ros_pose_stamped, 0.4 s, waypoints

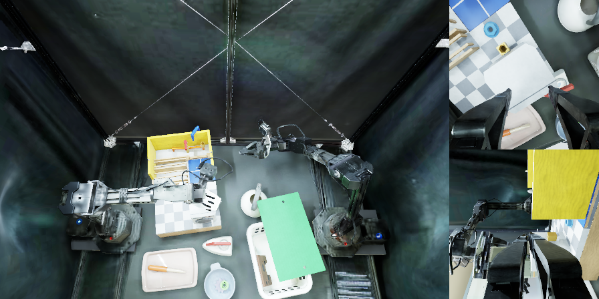R 279 -55 219, -17 99 1, 2 2 -100, 0. L 59 89 261, 20 -14 -97, -39 -92 5, 43. Camera -218 11 1244, 44 0 -90, 2 -100 0
right_pose: {position: {x: 0.2786, y: -0.0553, z: 0.2188}, orientation: {x: -0.700, y: -0.068, z: 0.050, w: 0.709}}
right_gripper: {position: 0.0000}
left_pose: {position: {x: 0.0594, y: 0.0887, z: 0.2611}, orientation: {x: 0.973, y: -0.194, z: 0.115, w: 0.049}}
left_gripper: {position: 0.0429}

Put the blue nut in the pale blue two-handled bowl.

right_pose: {position: {x: 0.2784, y: -0.0552, z: 0.2188}, orientation: {x: -0.700, y: -0.068, z: 0.050, w: 0.709}}
left_pose: {position: {x: 0.1364, y: 0.1103, z: 0.2595}, orientation: {x: 0.993, y: -0.048, z: 0.104, w: 0.021}}
left_gripper: {position: 0.0435}
